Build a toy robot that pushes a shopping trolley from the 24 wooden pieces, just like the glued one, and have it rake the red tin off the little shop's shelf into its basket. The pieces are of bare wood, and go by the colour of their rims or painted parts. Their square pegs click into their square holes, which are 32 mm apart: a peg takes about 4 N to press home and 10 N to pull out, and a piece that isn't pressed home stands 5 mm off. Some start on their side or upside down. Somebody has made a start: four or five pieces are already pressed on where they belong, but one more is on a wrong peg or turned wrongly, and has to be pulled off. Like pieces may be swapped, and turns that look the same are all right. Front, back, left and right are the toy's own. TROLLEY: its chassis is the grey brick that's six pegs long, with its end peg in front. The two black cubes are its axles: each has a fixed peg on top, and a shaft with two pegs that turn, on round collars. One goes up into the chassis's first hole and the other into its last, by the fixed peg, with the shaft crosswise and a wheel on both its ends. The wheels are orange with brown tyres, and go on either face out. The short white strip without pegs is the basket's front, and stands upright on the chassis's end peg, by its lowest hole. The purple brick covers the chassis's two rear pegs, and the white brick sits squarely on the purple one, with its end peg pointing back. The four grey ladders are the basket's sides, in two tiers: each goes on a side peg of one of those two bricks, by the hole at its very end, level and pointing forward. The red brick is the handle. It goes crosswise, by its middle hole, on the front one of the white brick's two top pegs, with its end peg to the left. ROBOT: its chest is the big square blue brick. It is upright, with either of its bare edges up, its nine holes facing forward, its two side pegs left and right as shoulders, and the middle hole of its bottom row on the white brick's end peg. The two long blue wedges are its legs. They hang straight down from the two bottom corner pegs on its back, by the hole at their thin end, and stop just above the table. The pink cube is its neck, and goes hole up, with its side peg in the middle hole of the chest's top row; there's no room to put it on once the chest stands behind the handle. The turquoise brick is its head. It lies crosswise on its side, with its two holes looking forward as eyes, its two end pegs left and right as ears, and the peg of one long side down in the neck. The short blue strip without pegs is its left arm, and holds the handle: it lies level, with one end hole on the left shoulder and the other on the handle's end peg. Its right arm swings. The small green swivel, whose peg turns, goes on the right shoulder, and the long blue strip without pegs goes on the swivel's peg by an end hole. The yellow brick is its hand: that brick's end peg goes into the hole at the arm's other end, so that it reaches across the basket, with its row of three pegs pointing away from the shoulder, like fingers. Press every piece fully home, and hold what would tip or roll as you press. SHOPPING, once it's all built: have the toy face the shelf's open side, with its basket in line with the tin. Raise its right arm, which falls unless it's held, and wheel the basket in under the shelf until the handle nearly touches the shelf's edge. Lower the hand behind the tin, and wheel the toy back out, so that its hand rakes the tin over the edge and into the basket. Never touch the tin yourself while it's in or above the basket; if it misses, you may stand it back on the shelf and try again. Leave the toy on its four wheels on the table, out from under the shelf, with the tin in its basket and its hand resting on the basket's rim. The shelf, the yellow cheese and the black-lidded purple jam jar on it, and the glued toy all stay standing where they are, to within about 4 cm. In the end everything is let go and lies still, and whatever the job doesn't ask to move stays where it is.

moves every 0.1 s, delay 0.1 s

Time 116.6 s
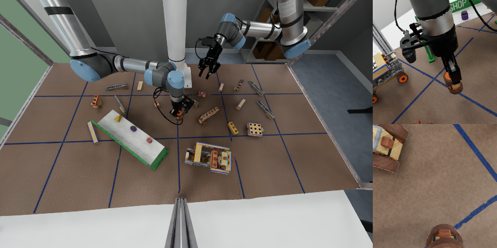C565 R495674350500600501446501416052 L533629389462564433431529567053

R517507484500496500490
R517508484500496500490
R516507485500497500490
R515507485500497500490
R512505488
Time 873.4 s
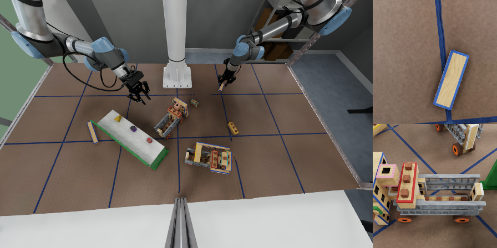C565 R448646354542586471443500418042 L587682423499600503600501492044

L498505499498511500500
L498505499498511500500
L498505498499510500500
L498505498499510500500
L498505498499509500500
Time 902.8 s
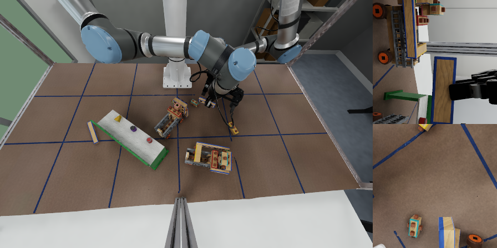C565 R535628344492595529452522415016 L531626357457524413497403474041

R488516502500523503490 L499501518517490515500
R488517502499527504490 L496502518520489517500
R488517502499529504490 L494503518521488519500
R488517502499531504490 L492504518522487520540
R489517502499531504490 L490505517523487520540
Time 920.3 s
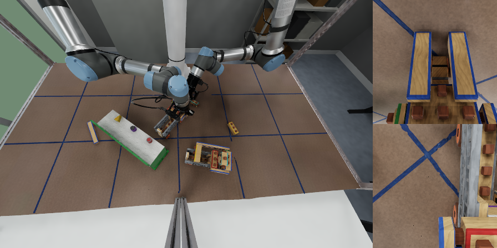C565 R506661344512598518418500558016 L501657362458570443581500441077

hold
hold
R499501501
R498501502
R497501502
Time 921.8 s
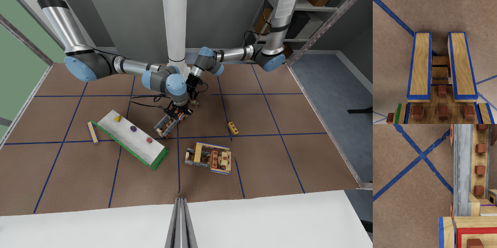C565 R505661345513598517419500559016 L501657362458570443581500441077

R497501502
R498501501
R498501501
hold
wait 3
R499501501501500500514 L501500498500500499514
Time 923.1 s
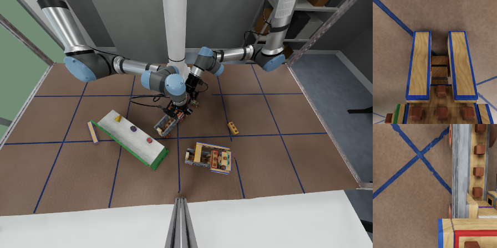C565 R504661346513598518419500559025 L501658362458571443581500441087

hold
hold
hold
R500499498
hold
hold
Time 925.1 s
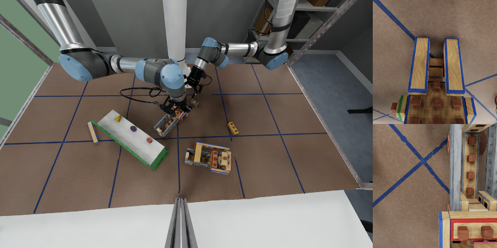C565 R502647342513598518419500559046 L508649369462573443584502446087

R496474495 L518497502504493500500
R496475495 L518498501504492500500
R497477496 L517498501504493500500
R493481494500498500500 L517500500504493499460
R489485492 L518501498504493499460
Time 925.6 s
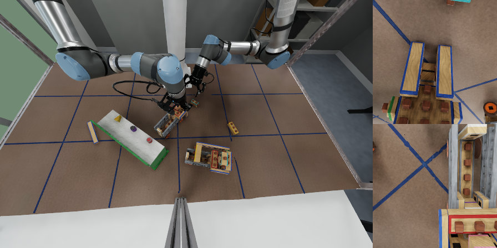C565 R500639340513598517419500559047 L513649369466575443588504453087

R485488491500497500500 L519503497504493499460
R482490489499496500500 L520504496504493499490
R481491489499496500500 L520505496504493499474
R479493488499496500500 L520505496504492500490
R479493488499496500500 L520505495504492500500
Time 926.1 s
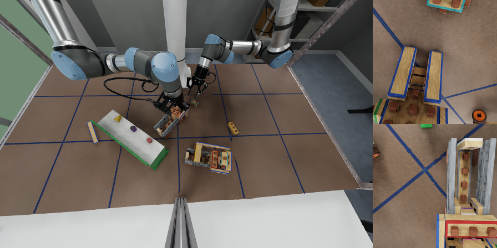C565 R496636337512598517417501556047 L518650368471578444591505459047

R481494490499496500500 L518504496504493500500
R480496490499496500500 L519505495504493499500
R480498490499496500500 L519506495504494499500
R479500490499496500500 L520506494504493499500
R478501490499496500500 L521507494504493499500
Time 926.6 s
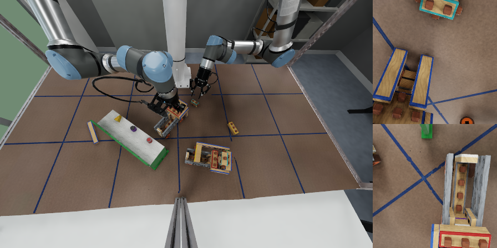C565 R491634334512598516415502552047 L524651367475580445594506466046

R477502490499496500500 L521507494504493500500
R477502490499496500500 L521507493504493500500
R476502489499495500500 L521508493504493500500
R478502490499495500500 L520507494503493499500
R478503490499495500500 L521508493503493499500
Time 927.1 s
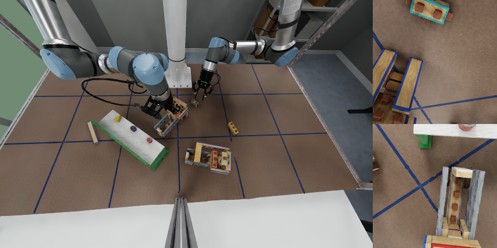C565 R484634330511598515412502548047 L530653365479582447596507473046

R478503490499496500500 L521509493504493499500
R477504491499496500500 L522510493504493499500
R476504491499496500500 L522510493504493499500
R476504491499495500500 L523511493504493499500
R476504491499495500500 L523511492504493499500
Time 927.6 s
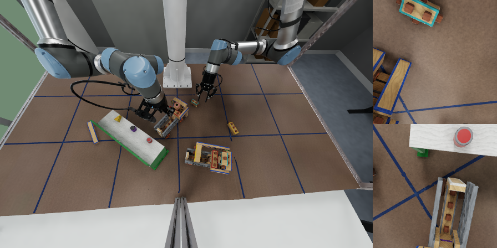C565 R477635327510598514410503544047 L536656363483584449598507480046

R477504490499495500500 L523511492504493499500
R478504491499495500500 L522510492504493499500
R478504491499495500500 L521510493504493499500
R478505492499495500500 L521510493504493499500
R477505492499495500500 L522510492504494499500
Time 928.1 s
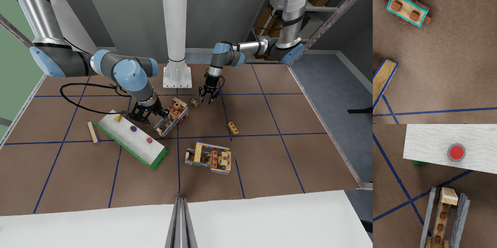C565 R471636324510599514408504539047 L542658360487586451599507488046

R477505492499496500500 L522511492504494499500
R476505492499496500500 L522511492504494499500
R476505492499495500500 L522511492503493499500
R476505492499495500500 L522511492503493499500
R478504493499495500500 L521510493503493499500
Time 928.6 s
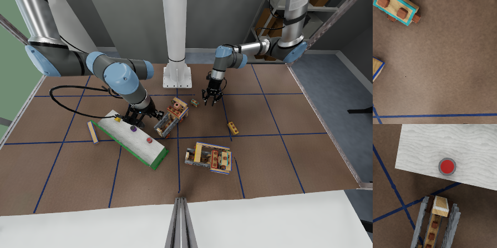C565 R464638322509599513406504535047 L548661358491588454600507494046

R478504493499495500500 L521510492503494499500
R477504493499496500500 L522510492504494499500
R477504493499496500500 L522510492504494500500
R476504493499495499500 L522511492504494500500
R476504493499495499500 L522511492504494500500
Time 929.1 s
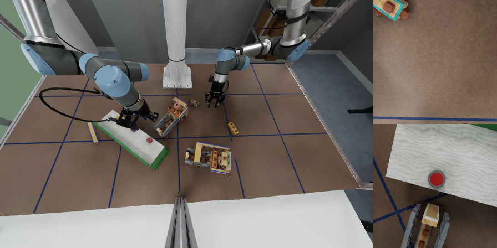C565 R457639319508599512405504530047 L554664356495590456600507501046

R476505494499495500500 L522510492503494500500
R476505494499495500500 L522510492503494499500
R477504494499495500500 L521510493503494499500
R477504494499495500500 L521510492503494499500
R476504494499495500500 L521510492503494499500
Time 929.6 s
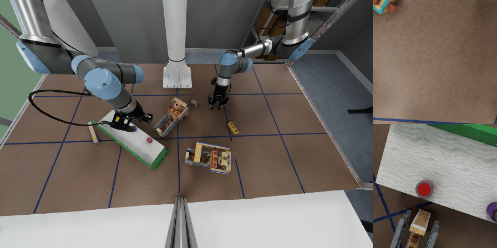C565 R451640317508599511403505525047 L560667353497591459600506507046

R476504494499495500500 L521511492503494499500
R475504495499495500500 L522511492503494499500
R475504495499495500500 L522511492503494499500
R475504495499495500500 L522510492504494500500
R475504495499496500500 L522510492504494500500
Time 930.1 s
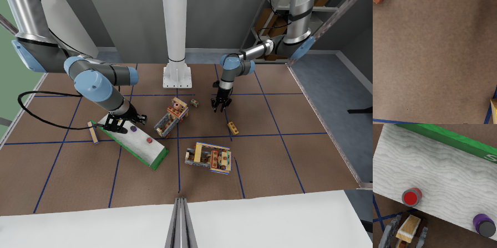C565 R443641315507599510402505519047 L566670351501593462599505514046

R477503495499496500500 L520510493503495500500
R477503496499496500500 L520510493503495500500
R477503496499495500500 L521510493503495499500
R476503496499495500500 L521510492503495499500
R475503496499495500500 L522510492503495499500
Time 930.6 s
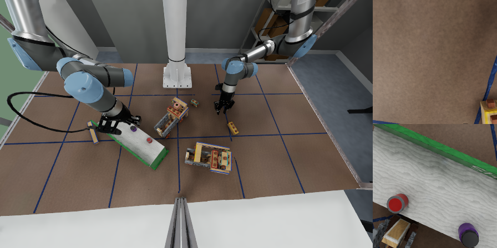C565 R437642314507599509401505515047 L572673349503594465598504519046

R475503496499495500500 L522510492503495499500
R475503496499495500500 L522510492503495500500
R475503497499495500500 L522510492503495500500
R476503497499495500500 L521509493503495500500
R476502497499495500500 L521509493503495500500
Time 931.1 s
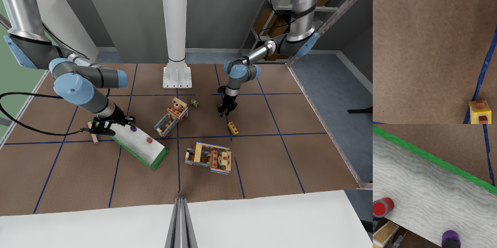C565 R429642313506599508401505510047 L578676346505595468597503524046

R476502498499495500500 L521509493502495499500
R476502498499495500500 L521509493502495499500
R475502498499495500500 L521509493502495499500
R475502498499495500500 L521509493503495500500
R475502498499495500500 L521509493503495500500
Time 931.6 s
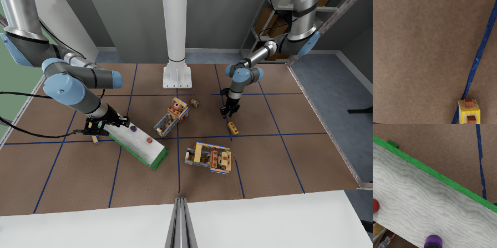C565 R422643312506600508400505505047 L584678344507595470596502529046

R475502498499495500500 L522509493503496500500
R476502498500496500500 L520509493502496500500
R476502499500496500500 L519508494502497500500
R476502499500495500500 L517507495502497500500
R476502500499495500500 L516506495502497500500
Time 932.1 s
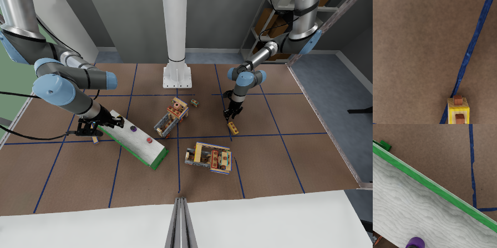C565 R415643311505600507400505500047 L589681342508596473594502533046

R475502500499495500500 L515506496501497499500
R475502500499495500500 L514505496501497499500
R474502500499495500500 L514505496
R474502499499495500500 L514505496501498500500
R476502500499495500500 L513505496501498500500
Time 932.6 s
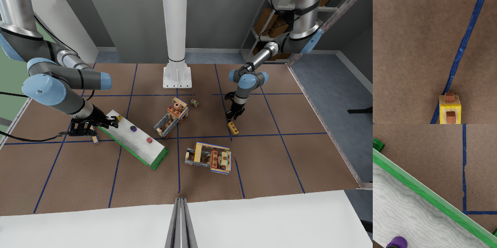C565 R408644311505600506400505495047 L593682341509596474594501535046

R476501500499495500500 L510504497
R476501501499495500500 L507503498
R476501501500495500500 L505502499
R475501501500495501500 L503501499
R475501501500495501500 L502501500
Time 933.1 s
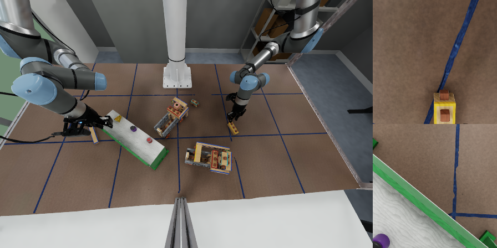C565 R400644310504600505401505489047 L596683340509596475593500537046

R475501502499495501500
R474501502499495500500
R475501502499495500500
R476501502499495500500
R476501502499495500500
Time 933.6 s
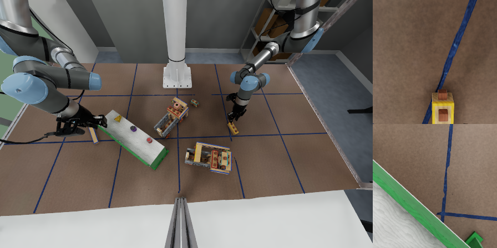C565 R392644311503600505401504483047 L596683340509596475593500537046

R476501503500495500500
R475501503500495500500
R475501503500495500500
R475500503499495500500
R475500503499495500500
